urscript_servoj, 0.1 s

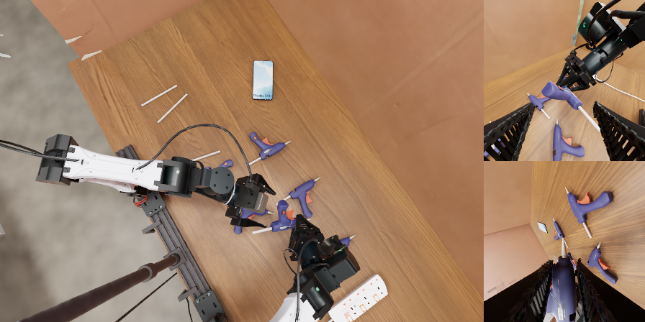R joints 5 92 65 -37 -44 53, 357 -107 167, 30 71 -64, -47 -48 -74, 30. L joints -39 70 50 -4 12 -1, 293 -25 255, 56 -72 -40, -75 -65 11, 81. Camera 218 -18 999, 11 17 -98, 85 -52 1
servoj([0.0820, 1.6013, 1.1269, -0.6403, -0.7675, 0.9166]) # right
rq_move(171) # right
servoj([-0.6792, 1.2169, 0.8675, -0.0742, 0.2164, -0.0182]) # left
rq_move(24) # left

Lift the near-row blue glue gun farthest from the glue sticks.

servoj([0.0875, 1.7474, 1.2737, -0.8137, -0.9098, 0.6127]) # right
rq_move(255) # right
servoj([-0.5961, 1.1616, 0.7211, 0.0482, 0.4187, 0.0281]) # left
rq_move(22) # left
